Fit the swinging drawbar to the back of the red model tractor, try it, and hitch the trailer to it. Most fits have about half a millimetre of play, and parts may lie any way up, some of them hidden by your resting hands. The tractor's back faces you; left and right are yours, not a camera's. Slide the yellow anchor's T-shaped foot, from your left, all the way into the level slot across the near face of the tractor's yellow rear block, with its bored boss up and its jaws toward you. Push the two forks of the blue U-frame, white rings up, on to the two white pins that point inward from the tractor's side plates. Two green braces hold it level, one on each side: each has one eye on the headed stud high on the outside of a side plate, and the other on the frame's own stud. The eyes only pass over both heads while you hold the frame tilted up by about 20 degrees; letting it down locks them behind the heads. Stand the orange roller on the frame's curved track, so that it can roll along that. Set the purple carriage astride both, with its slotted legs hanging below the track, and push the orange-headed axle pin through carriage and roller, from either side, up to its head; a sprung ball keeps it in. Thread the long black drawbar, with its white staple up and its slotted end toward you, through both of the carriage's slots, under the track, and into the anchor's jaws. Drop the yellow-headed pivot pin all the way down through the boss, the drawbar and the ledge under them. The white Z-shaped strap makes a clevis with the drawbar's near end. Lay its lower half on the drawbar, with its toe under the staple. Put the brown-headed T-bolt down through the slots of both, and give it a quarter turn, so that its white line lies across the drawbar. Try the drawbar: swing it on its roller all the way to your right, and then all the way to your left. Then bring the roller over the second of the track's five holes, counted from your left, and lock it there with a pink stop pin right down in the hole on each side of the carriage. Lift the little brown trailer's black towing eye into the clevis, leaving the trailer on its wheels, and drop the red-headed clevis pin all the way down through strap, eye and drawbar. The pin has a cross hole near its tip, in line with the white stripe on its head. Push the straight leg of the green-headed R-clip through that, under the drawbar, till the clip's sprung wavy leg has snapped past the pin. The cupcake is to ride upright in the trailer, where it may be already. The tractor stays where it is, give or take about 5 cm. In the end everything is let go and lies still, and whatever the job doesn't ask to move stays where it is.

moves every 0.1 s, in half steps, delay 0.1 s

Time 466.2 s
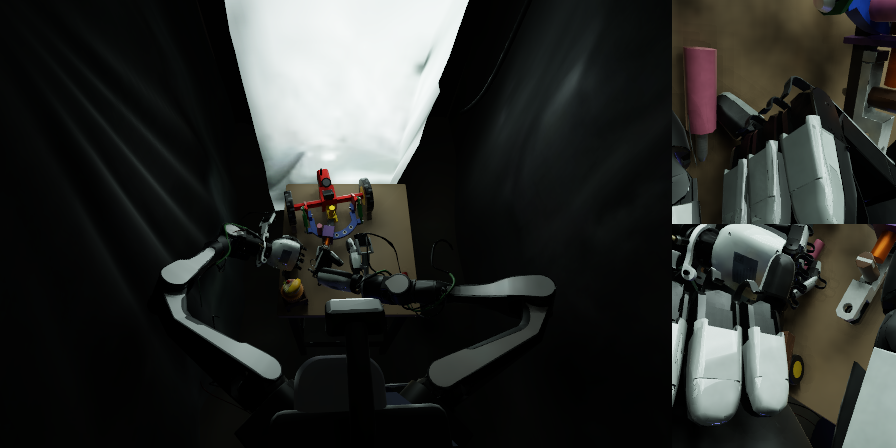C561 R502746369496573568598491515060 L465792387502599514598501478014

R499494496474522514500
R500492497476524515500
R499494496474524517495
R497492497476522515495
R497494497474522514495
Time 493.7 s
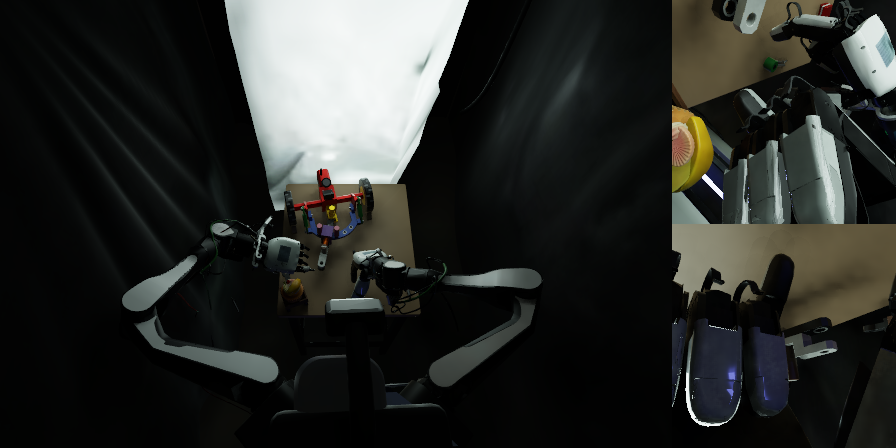C561 R519782354424560475496458409065 L473767362521593471597476496063

L499510490466484505507
L497512489466486505507
L496512490466486505508
L496512490467486507507
L497512489467484507507
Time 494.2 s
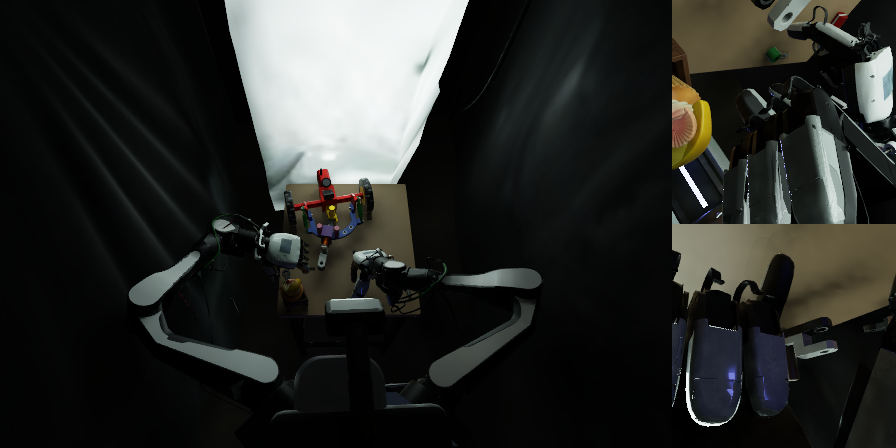C561 R519782354424560475496458409065 L472769358523581446597483515068

L497512489466484505506
L497512489467486507507
L497514491470488507507
L500510494480490505506
L497510494480490505507
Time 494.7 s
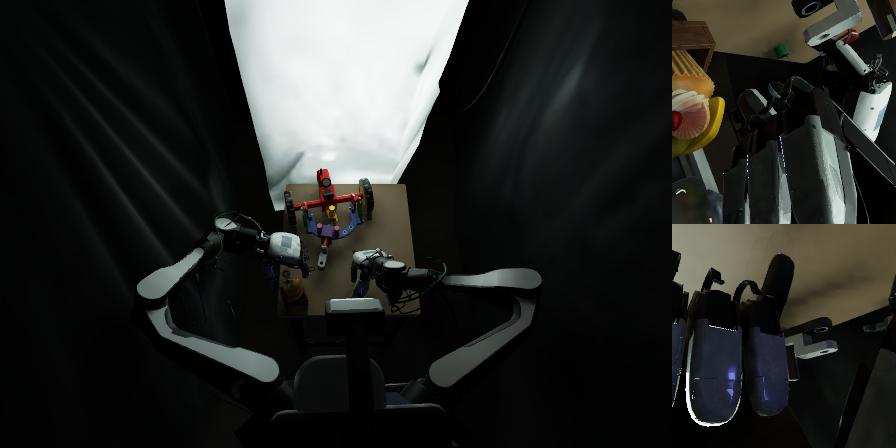C561 R519782354424560475496458409065 L472771355526566430595494529072

L496510490474488505506
L496510493477490505505
L497508497490496504500
L501504501
hold
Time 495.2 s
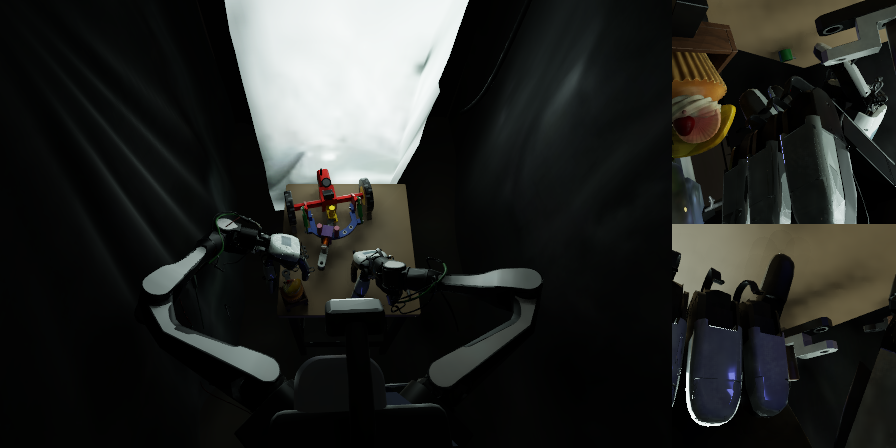C561 R519782354424560475496458409065 L471772354529557423594501535075

hold
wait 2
L500516500500498500500
L501528499499496499500
L499532496
L499530496
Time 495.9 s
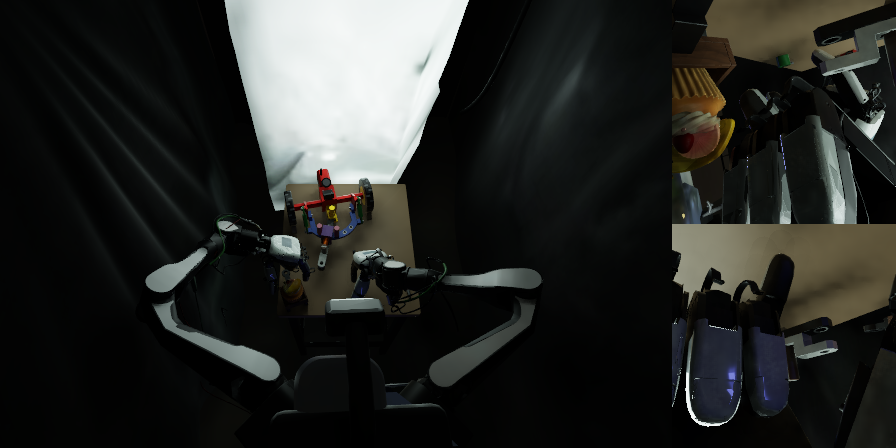C561 R519782354424560475496458409065 L471776354530557423593500537075

L500524497
L500520497
L501518499
L500512500
L499512499
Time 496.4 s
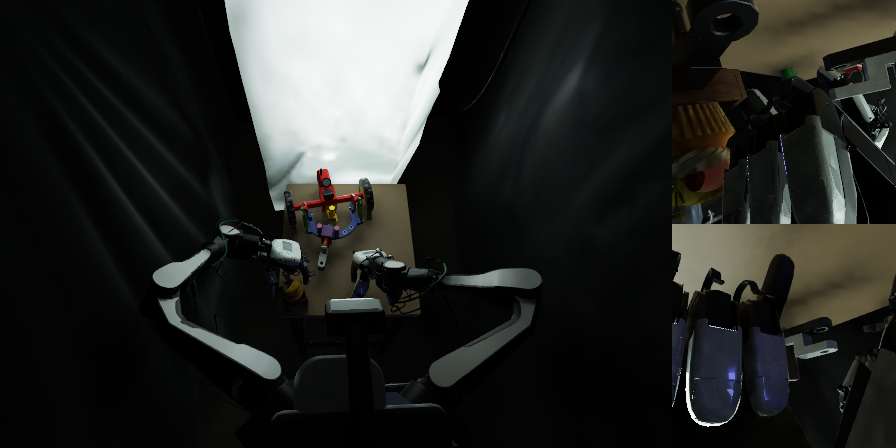C561 R519782354424560475496458409065 L472780354530556423593501537075

L500514497
L500514497
L500508497
hold
L499500501500500500476
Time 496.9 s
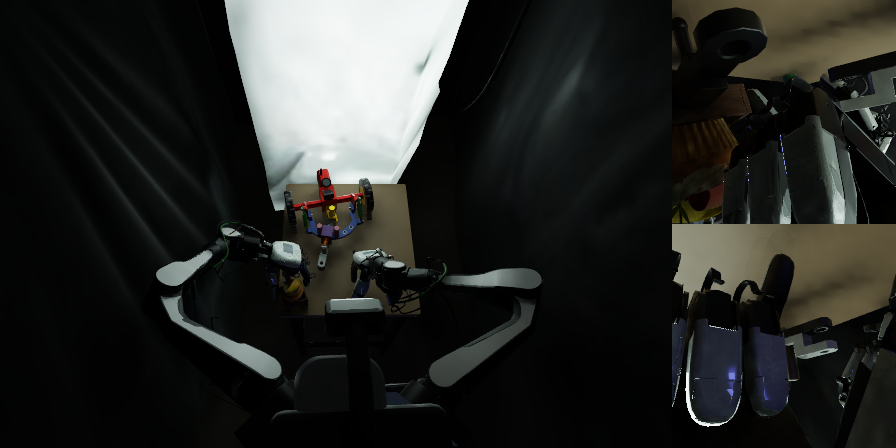C561 R519782354424560475496458409065 L472782353530556423593501537075

L499500501500500500476
L499500501501500499483
L500500500501500499488
L500500500500500500488
L500500500500500500488
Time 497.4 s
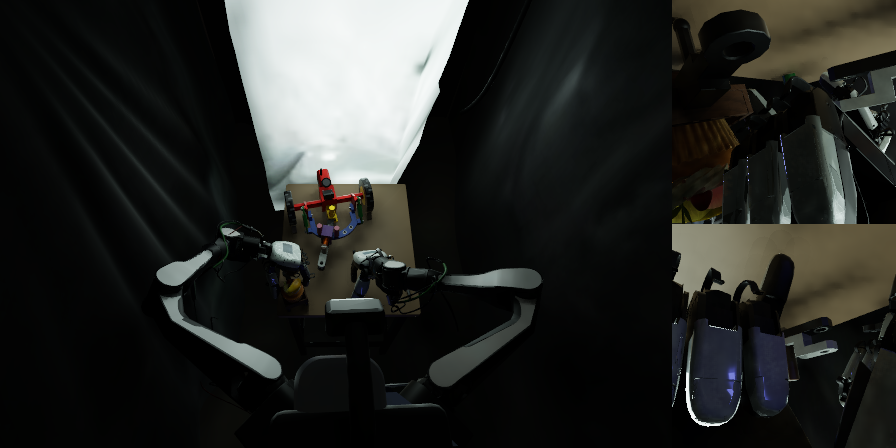C561 R519782354424560475496458409065 L472782353531556423593500537068

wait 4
L501498501506500503490
L501494501511500503490
L504492501516502504490
L504492501516502504490
L516492499514510503490
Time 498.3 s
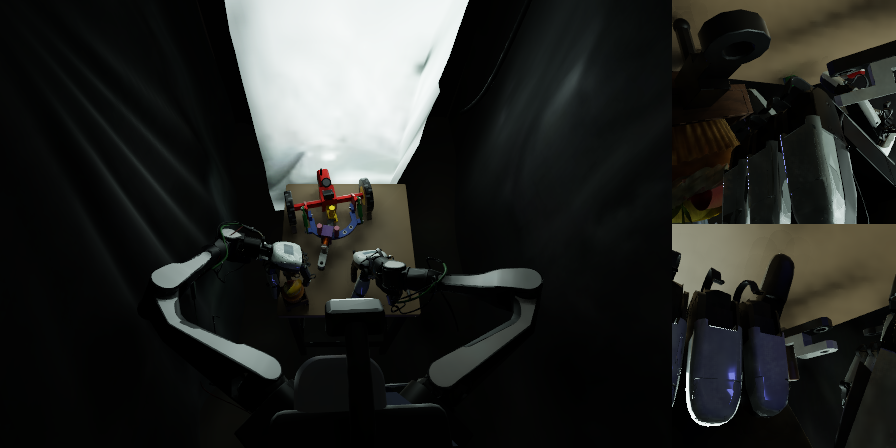C561 R519782354424560475496458409065 L472781353528563427593500536068

L526494495511516503490
L534492495513522502490
L540490495511526500490
L542492500507526499490
L541494505504524499490
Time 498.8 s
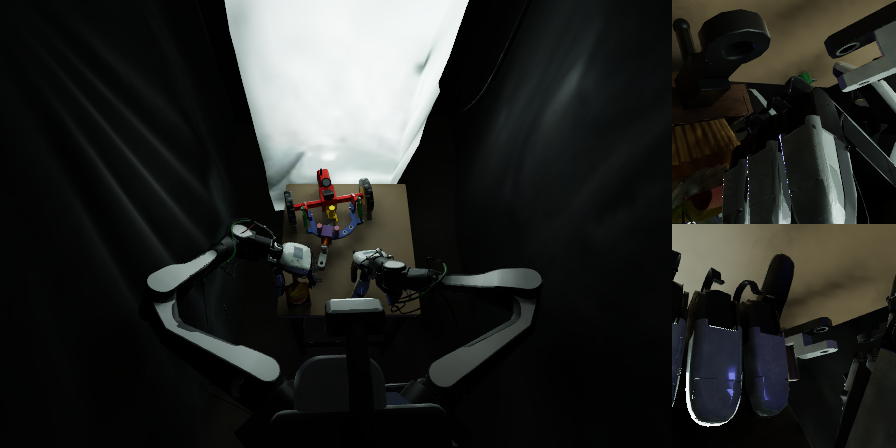C561 R519782354424560475496458409065 L477780352513571430598501519068

L532496505503518497490
L527496505500514497490
L524496502499512499490
L524496502499512499490
L524496502500512497490
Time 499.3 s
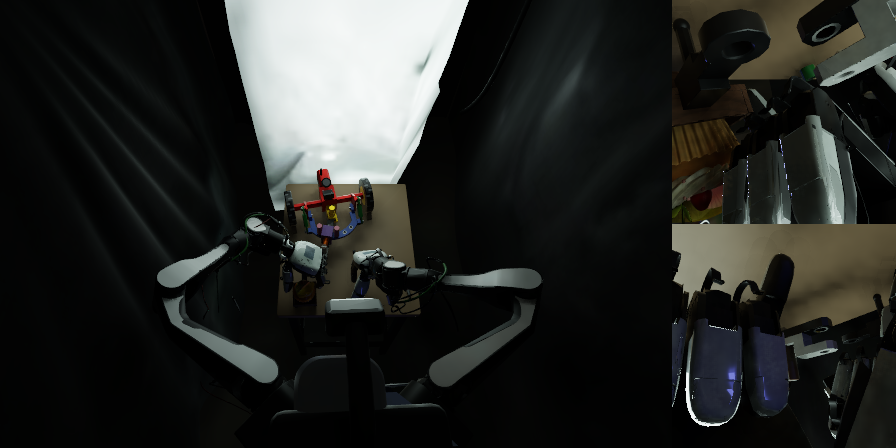C561 R519782354424560475496458409065 L482780354504572431600500507068

L523496500499512499490
L517496500499508499490
L513496499
L507496499
L503496500
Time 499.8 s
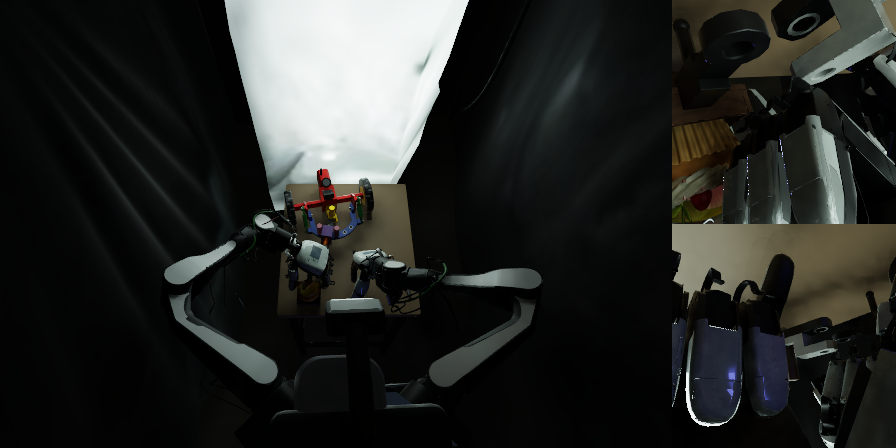C561 R519782354424560475496458409065 L485780354501572431600500501068

L501498499
hold
L501496499
hold
hold
hold
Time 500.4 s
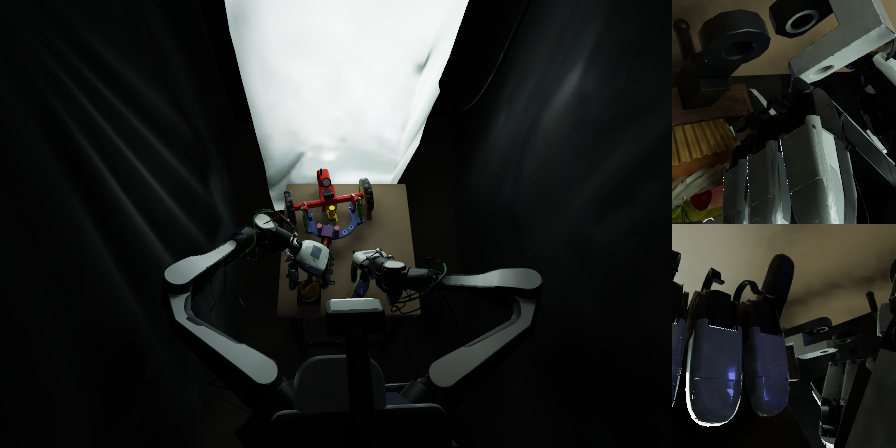C561 R519782354424560475496458409065 L485780354501571430600500501068

hold
L511500503500502500490
L520500506500506500490
L527500507501506499490
L525500506500506497490
L517502503
L514502503
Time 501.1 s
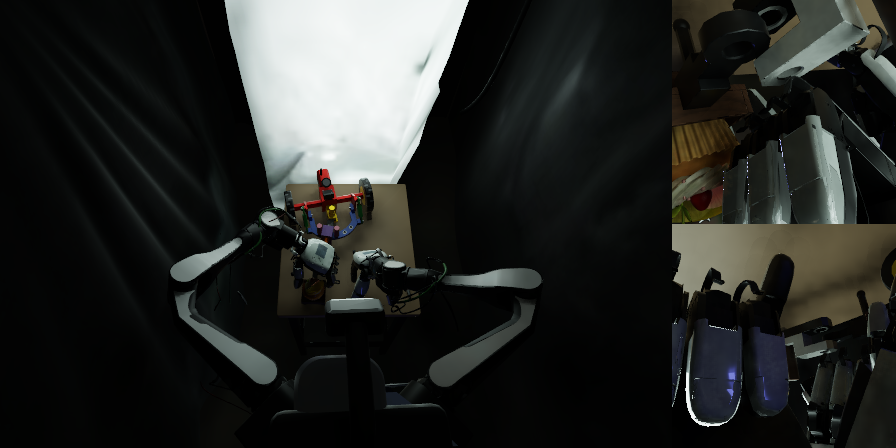C561 R519782354424560475496458409065 L489780355499572430600499498068

L516502504500504500490
L517500506
L517502506
L511502503
L506502503
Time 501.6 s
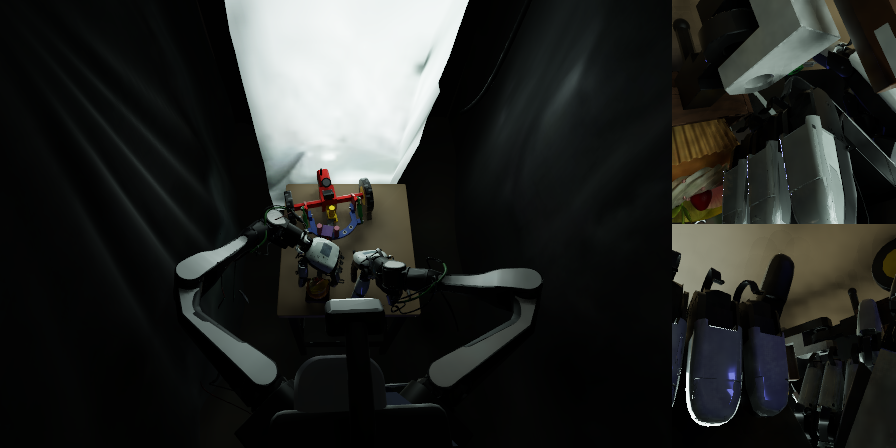C561 R519782354424560475496458409065 L492780356498571430600498496068

hold
hold
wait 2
L500500500500500503490
L500502500
L501502501499500501490
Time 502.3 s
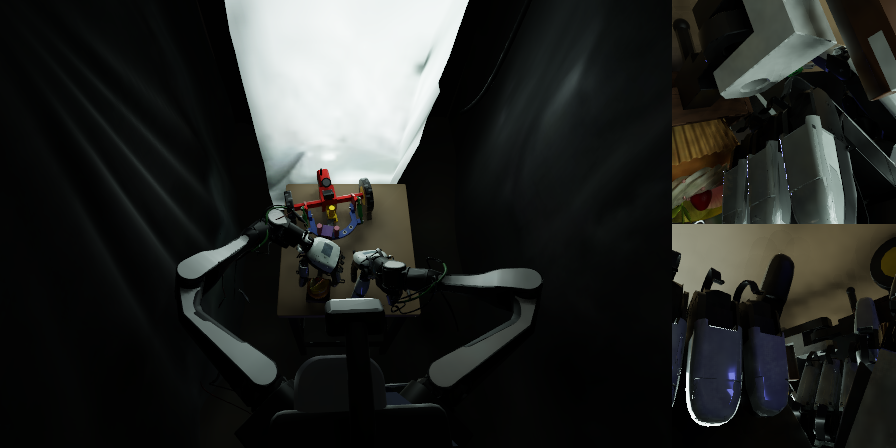C561 R519782354424560475496458409065 L492780356497571430600500496068

L501502501497500503490
hold
hold
hold
hold
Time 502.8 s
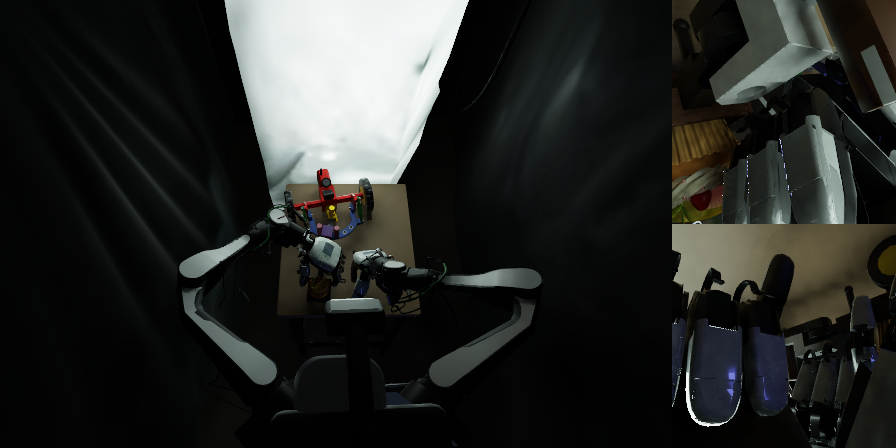C561 R519782354424560475496458409065 L493780356497571429600501496068

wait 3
L501500499500500500515
L501500499500500500515
L500500500500500500512
L499502499500502500507
L497504500500502500505
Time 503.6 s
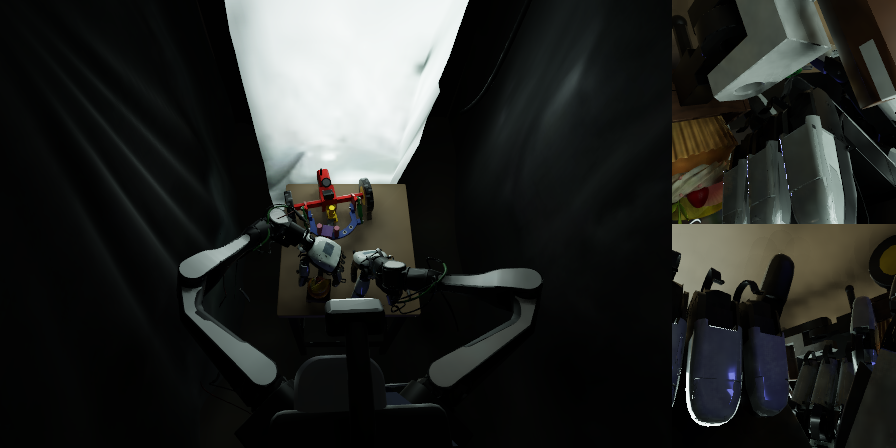C561 R519782354424560475496458409065 L493780356497570429600500496074

hold
hold
hold
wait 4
R513500502507486499500 L499470499
R524498504511470497500 L500440497
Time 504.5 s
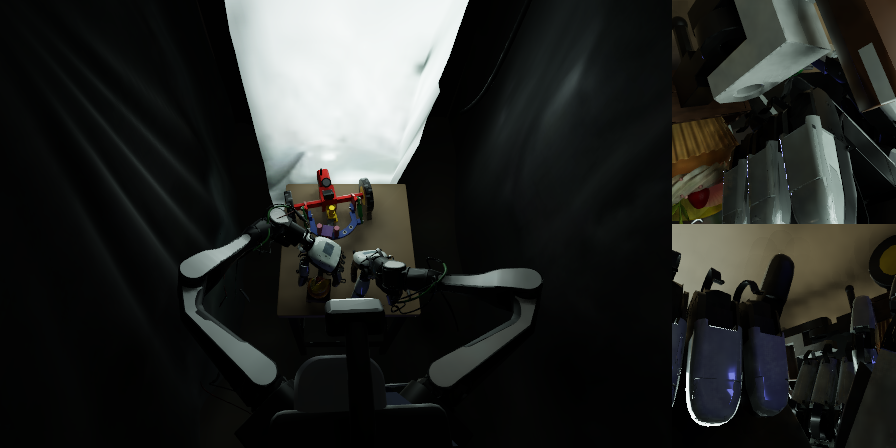C561 R519782354425560474500460408065 L493780356495570428600502495075

R535498507514466497496 L513432519503500497490
R537498512516470499500 L517444543503500497490
R537498512516470496500 L523464564503498500470
R537498509516470496500 L532474572503498500474
R524498507510482499500 L532484550501500499483
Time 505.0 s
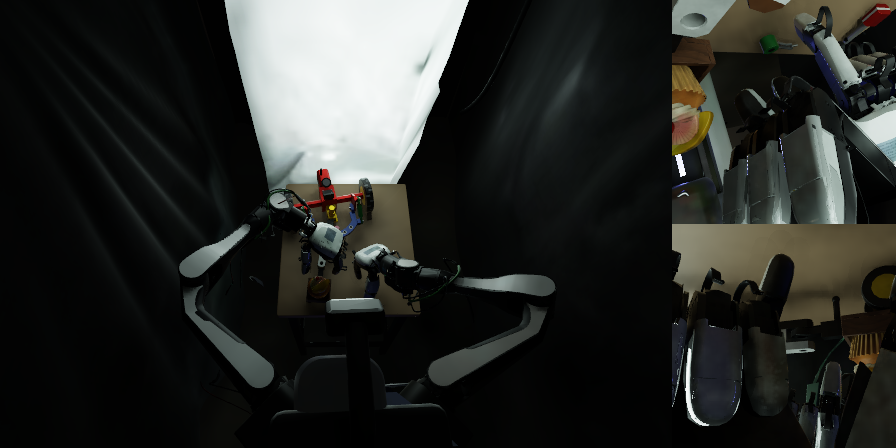C561 R526782356437567461527472408065 L495768365497570429600501497050

R527498507510480499495 L521492521500502497495
R530498507513474496495 L508496503
R535496510517470495494
R538498510518470496495
R537498509518470496494
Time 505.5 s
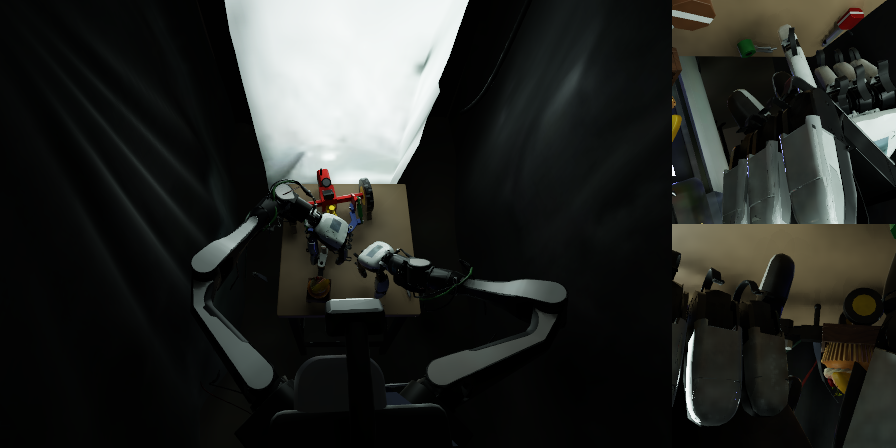C561 R532781358449574456548482414059 L498767368497570429600500496045

R540498509518470493495
R537498509518470493494
R537498509517470495495
R537498509517470495494
R540496509518470493500
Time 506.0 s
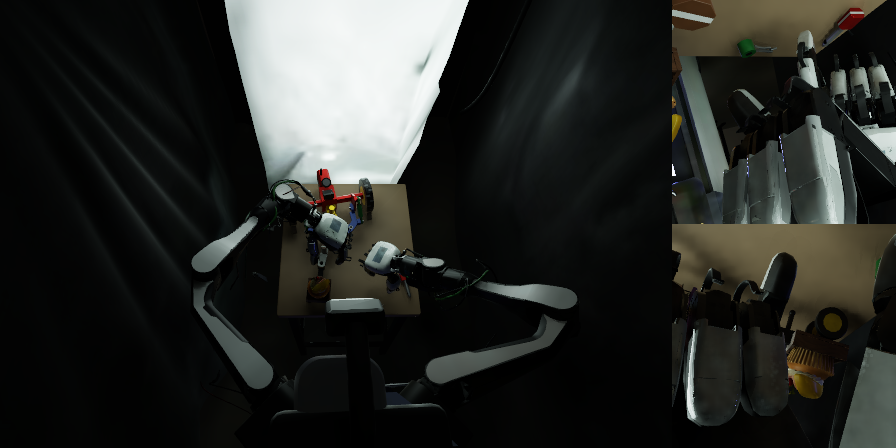C561 R540781360466584457570492429052 L498767368497570429600500496045

R538496510520470495494
R537496509520470495495
R537498506517472495494
R538498507517470495500
R538498507517470495494
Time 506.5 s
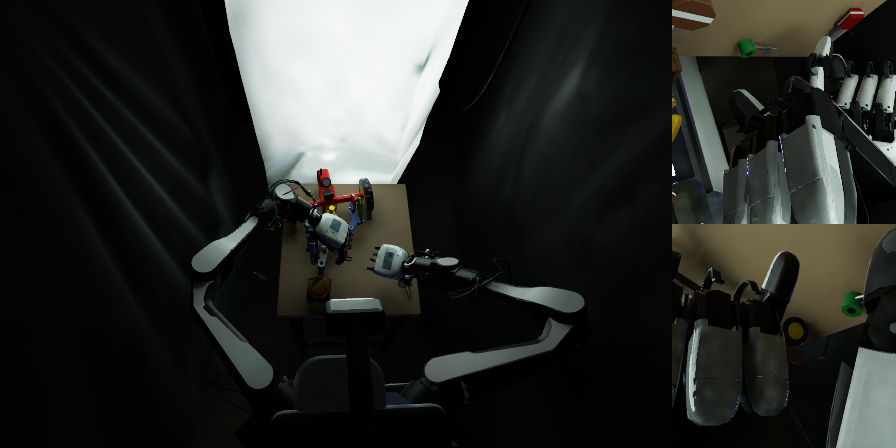C561 R547780362481592465587499450045 L498767368497570429600500496045

R538498510520470495495
R537498509520470495494
R537498506517470495500
R538498507517470495494
R538498510518470496500
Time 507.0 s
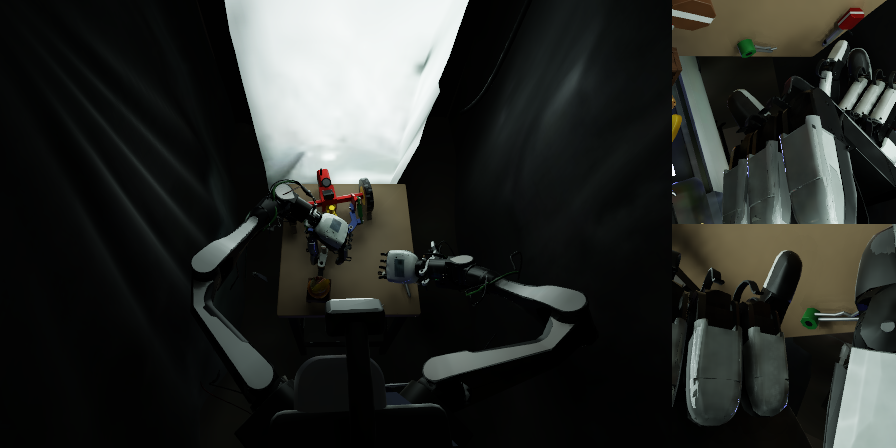C561 R556779364494598480598502479037 L498767368497570429600500496045

R535500507517468497494
R532502505514468497500
R531502506514470497494
R527500507513474499500
R521502504508480500500
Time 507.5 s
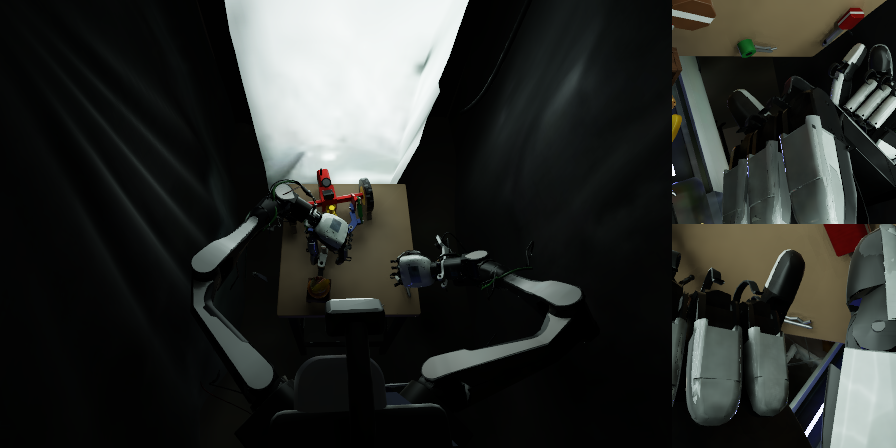C561 R562779366499600492600501503031 L498767368497570429600500496045

R513502502503490500500
R513502502503490500500
R511500503507486501500
R516502504508484500500
R517502503507484499500
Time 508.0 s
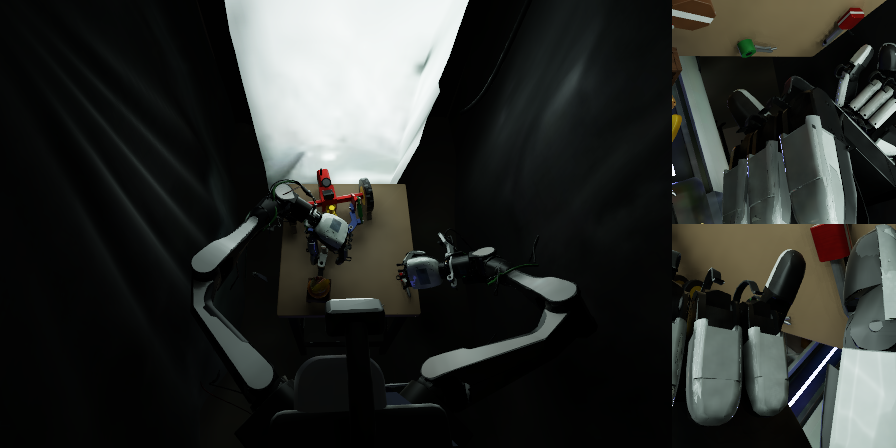C561 R565778367499600498599501515030 L498767368497570429600500496045

R511502500504490499500
R506502500
hold
hold
hold
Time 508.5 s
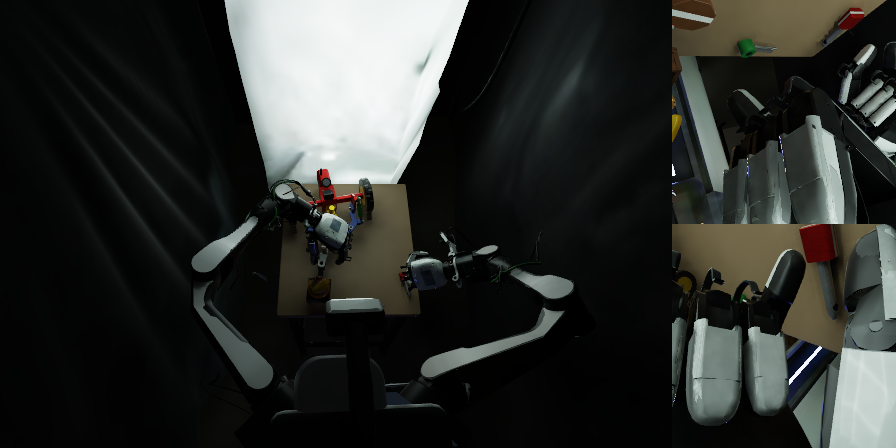C561 R567779367500600500598500519030 L498767368497570429600500496045

R485518479
R472532463
R475530463
R475530463496500501500
R478526469
R482530467
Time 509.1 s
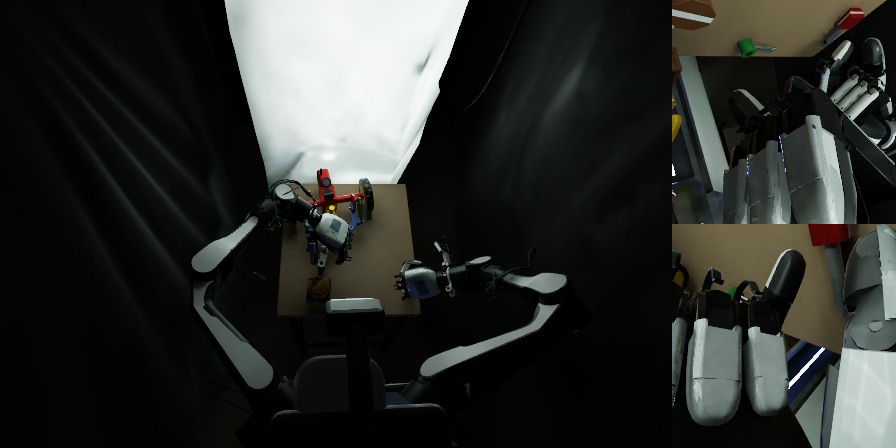C561 R563784362500600502598500518030 L498767368497570429600500496045

R485520473
R492520486
R499522496
R500524497
R500520497
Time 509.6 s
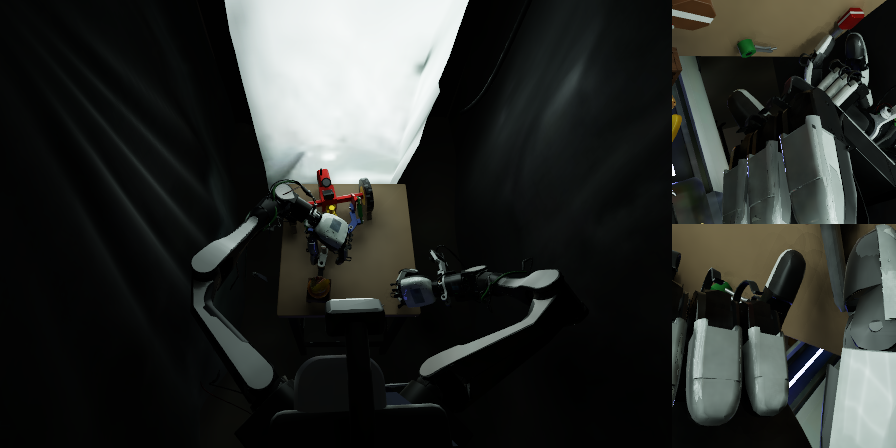C561 R560789358499600501598501519030 L498767368497570429600500496045

R499514499
R500514500
R500516500
R501518499
R501518499497502497485
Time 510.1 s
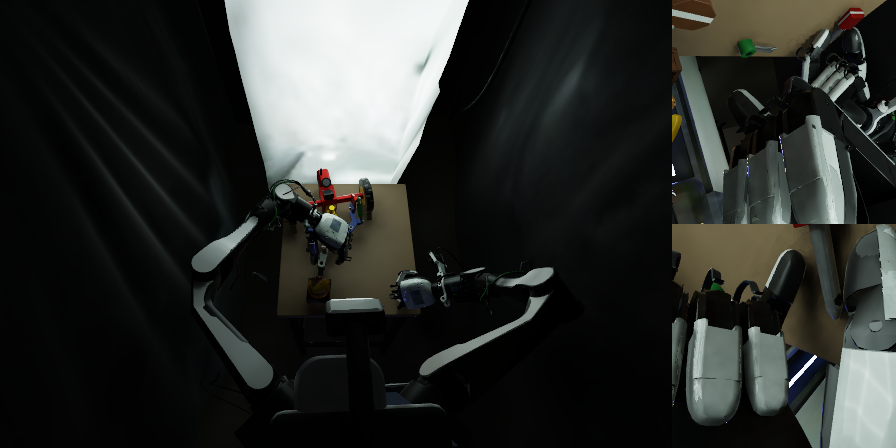C561 R561791358498600501598502520028 L498767368497570429600500496045

R501518499499502496485
R496516499500502497485
R493514496499500499493
R490512493497500500487
R489510491496500501489
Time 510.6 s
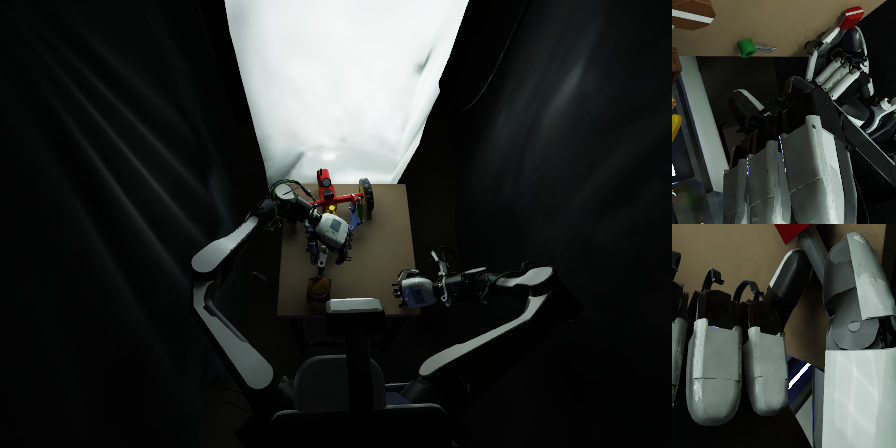C561 R562792359500600502598499518011 L498767368497570429600500496045

R489510491496500501492
R489510491496500501493
R489508491497498500493
R489508491
R489510491
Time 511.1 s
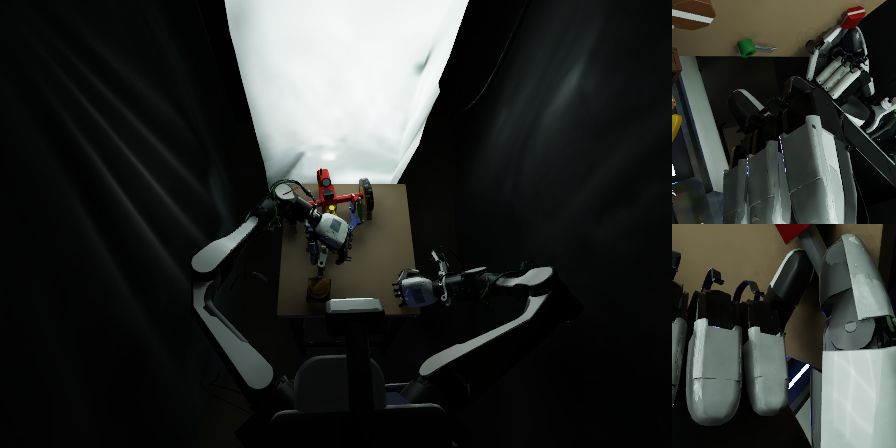C561 R562792359501600502598499518010 L498767368497570429600500496045

R489510491
R489508491
R489508491
R489508491
R489510491
R489510491
R489510491
R489510491
R489510491
R489510491
R489510491
R489510491 L496494507494484503500
R490510490 L491486514490470504500
R483480489497498503493 L490484521489464503500
R477450488497498506493 L483484522487462504500
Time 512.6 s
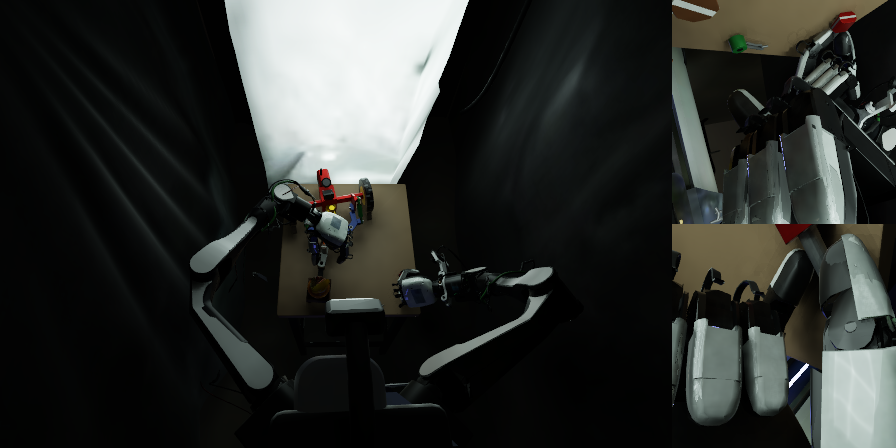C561 R562792359501600501598499518010 L498765369506565424600502509045

R483454491500496506493 L487490515491476503500
R479452513507494510494 L486492514493478501500
R469456522510490513494 L486490514487470501500
R446454525511484520494 L486488517484466501500
R435458525513480521494 L481488518486466503500
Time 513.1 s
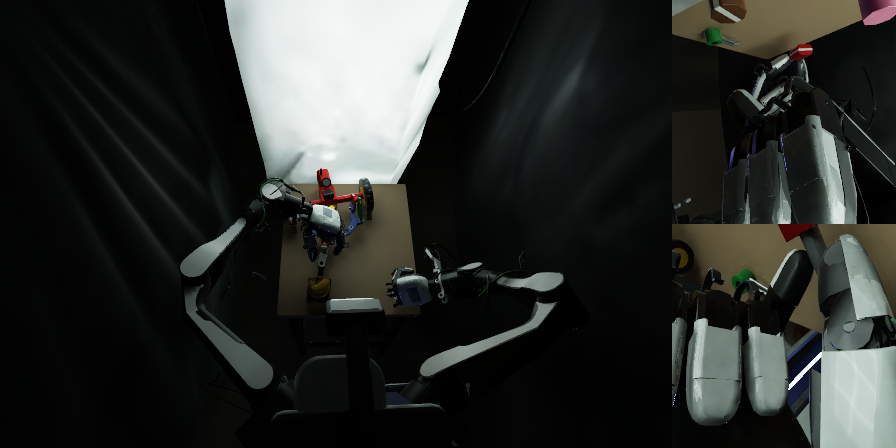C561 R553782359491600502596508526009 L496761372524556421594507533045

R452472519510486516494 L486494514491476503500
R449472516508486517494 L487492513492476500500
R443470516510482518494 L489488514486472500500
R453472518508486514494 L487492513489478500500
R449472516508484514494 L486494514492478500500
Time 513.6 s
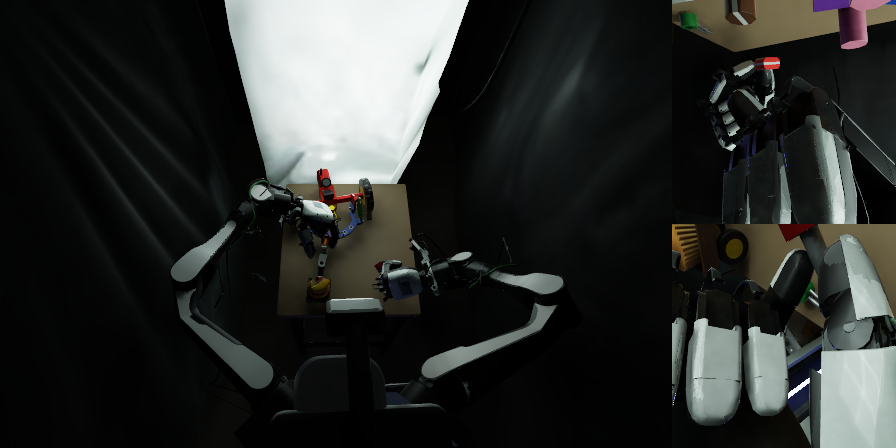C561 R540777362478597507590518540009 L494759375540548422585512551045

R442468518511480517494 L486490514487474498500
R452472516510486516494 L487492513490478498500
R449472516510484516494 L486492514490476498500
R442470518510480516494 L487490513484472498500
R450472518508486514494 L489492511490480498500
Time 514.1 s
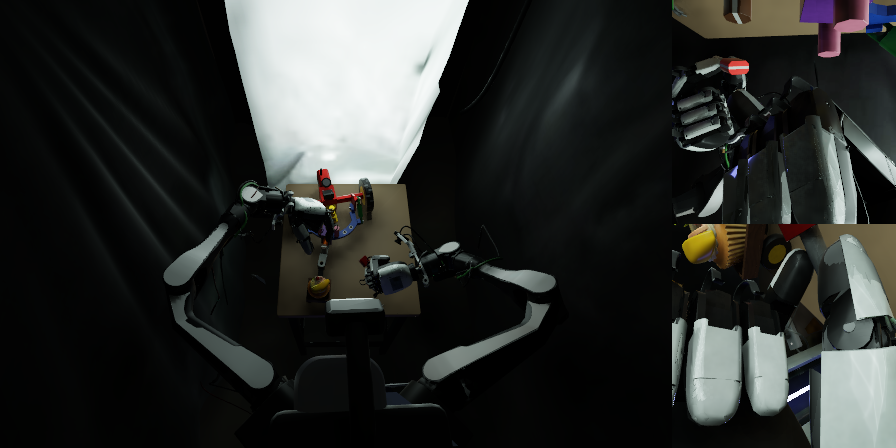C561 R528771365466594510581524554009 L492756378556538426574517565045

R446472516508484514494 L486494514490478498500
R440470516511478514494 L487490513486474497500
R452472516510484513494 L489492511490478498500
R450472515510484513494 L486492511490480498500
R452474514511484511494 L489490511489478497500
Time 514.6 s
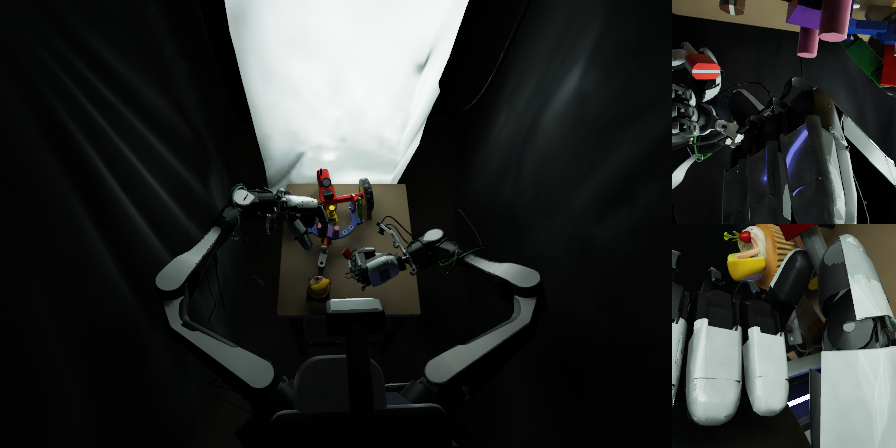C561 R515766368455589511569527568009 L490753381571528435561523576045

R453472518511484511494 L489494511489480497500
R469480511506490509494 L490496507494488497500
R474484508506492506494 L494500503
R477484508506492506494
R477482511506492506494
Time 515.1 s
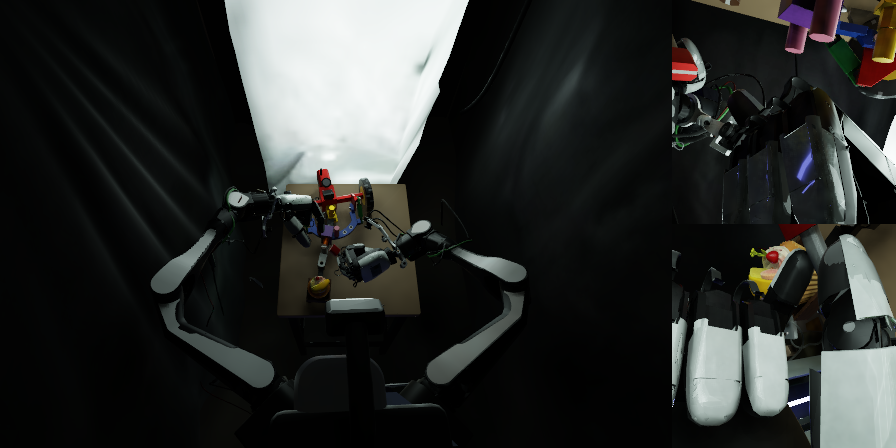C561 R508762371450586511561526575009 L489753382575524439556525579045

R480484508506492506494
R484486507504494504494
R487488507504496504494
R489488508504496504494
R489488506504494504494
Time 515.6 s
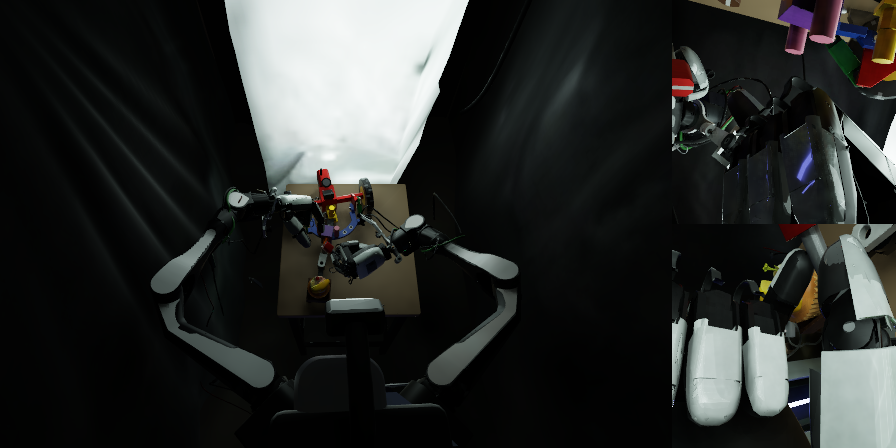C561 R504761371447584511557526578009 L489753382576524439556525579045

R490488507503496503494
R494490506
R499492504
R503494503
R504494504
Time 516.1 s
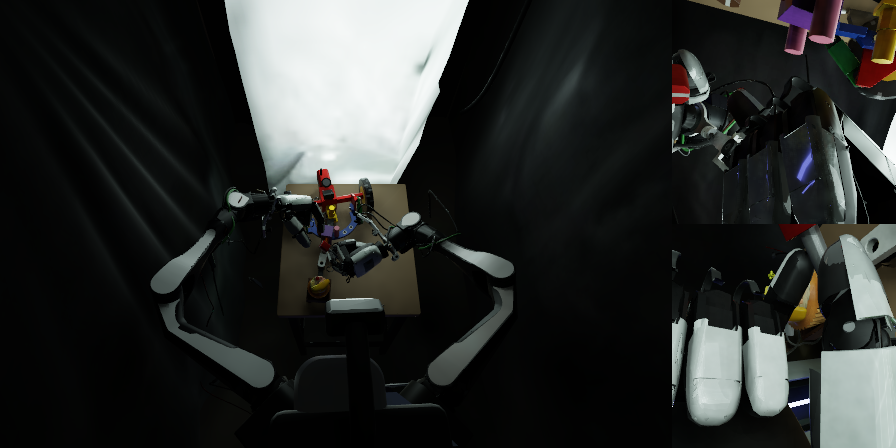C561 R502760372446584510555525579009 L489753382576524439556525579045

R504494504
R504494504
R504496501
R504498501
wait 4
L510504487510498502500
L520506478518498502500
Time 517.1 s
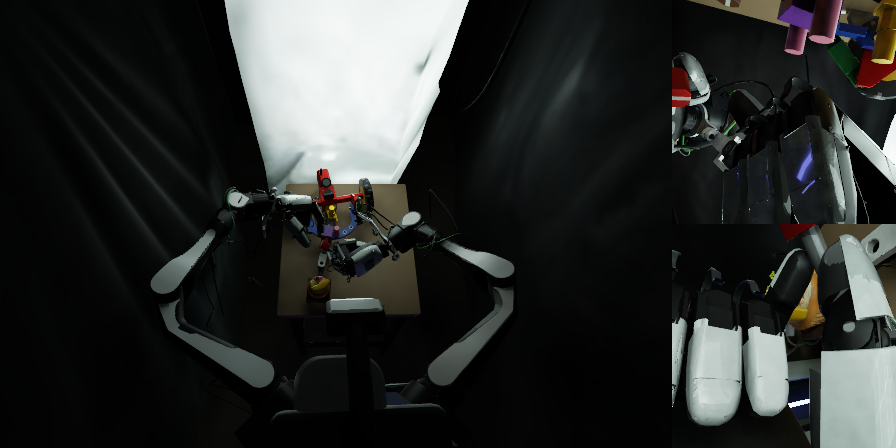C561 R502759372446583511555525580009 L489753382576527441555523581045

L519502473513500499500
L516502476506500497500
L513506485
L511506486501498501500
L513504487
